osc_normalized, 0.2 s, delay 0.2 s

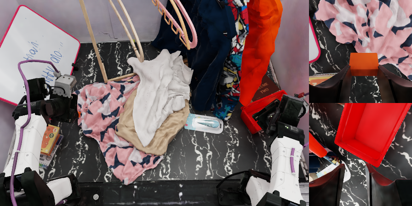R 245 -371 124, 68 -20 -71, -63 -65 -43, 35. L 277 319 136, 59 -23 -78, -32 -95 3, 41. Camera -173 8 957, 51 0 -86, -2 -100 -1

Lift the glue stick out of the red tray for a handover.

[0.087, -0.122, -0.010, -0.126, 0.004, -0.078, 0.26, -0.061, 0.148, -0.008, 0.087, 0.120, 0.026, 0.32]
